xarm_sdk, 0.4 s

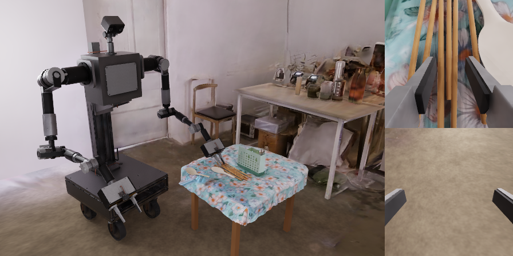R 709 -422 124, 74 0 -67, 0 -100 0, 82. L 639 389 44, 70 -10 -71, -19 -98 -5, 25. Base. Camera 1638 -1103 945, -61 72 -34, 76 64 0
right.set_servo_cartesian([709.1, -421.7, 123.5, -179.6, -48.0, -0.6])
right.set_gripper_position(850)
left.set_servo_cartesian([638.6, 388.7, 43.5, -175.8, -44.9, -13.8])
left.set_gripper_position(264)
base.move(0.0, 0.0, 0.0)

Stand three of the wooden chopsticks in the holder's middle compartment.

right.set_servo_cartesian([709.1, -421.8, 123.6, -179.6, -47.9, -0.6])
left.set_servo_cartesian([635.3, 388.9, 38.0, -175.8, -44.9, -13.8])
left.set_gripper_position(246)
